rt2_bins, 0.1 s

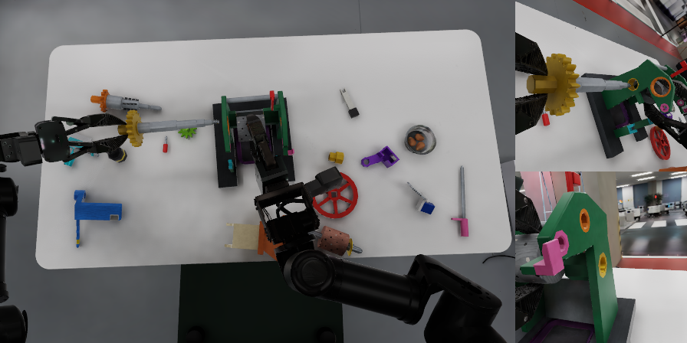R 515 11 136, 90 30 -33, -34 -2 -94, 55. L 514 298 123, 29 -80 -52, -91 -5 -42, 22. Camera 284 -8 867, 17 1 -99, -3 -100 -1

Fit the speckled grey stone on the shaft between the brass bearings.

0 132 129 125 128 128 128 141 128 128 128 128 128 128 233
